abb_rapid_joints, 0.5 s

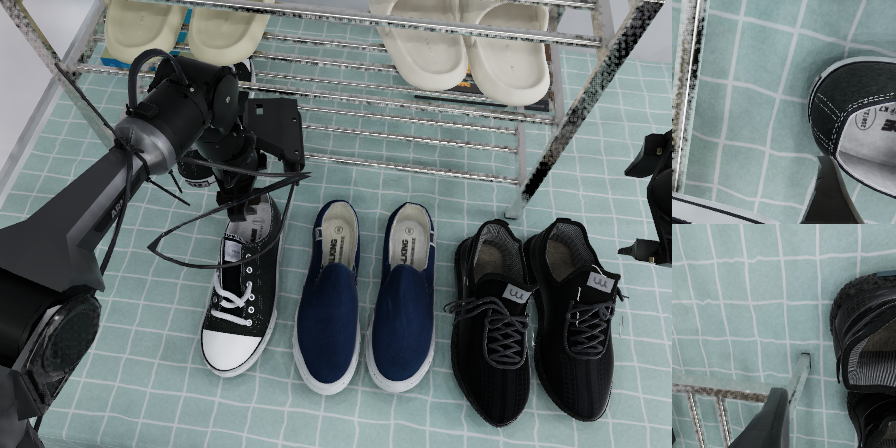R joints 3 99 -91 -1 68 98, 405 -280 196, 29 3 -96, -96 5 -29, 89. L joints -15 114 -99 -1 73 64, 418 199 108, 9 -3 -100, -97 -21 -8, 45. Camera 83 28 690, 46 6 -89, 14 -99 0
T_ROB_R: MoveAbsJ [3.0,99.4,-91.1,-1.4,68.3,97.7], vmax, fine, tool0;
T_ROB_R: g_MoveTo 89.5;
T_ROB_L: MoveAbsJ [-15.1,114.3,-99.2,-0.9,72.9,64.3], vmax, fine, tool0;
T_ROB_L: g_MoveTo 44.5;

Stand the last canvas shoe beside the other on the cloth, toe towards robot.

T_ROB_R: g_MoveTo 89.6;
T_ROB_L: MoveAbsJ [-8.6,105.4,-98.9,2.3,73.1,78.3], vmax, fine, tool0;
T_ROB_L: g_MoveTo 44.6;
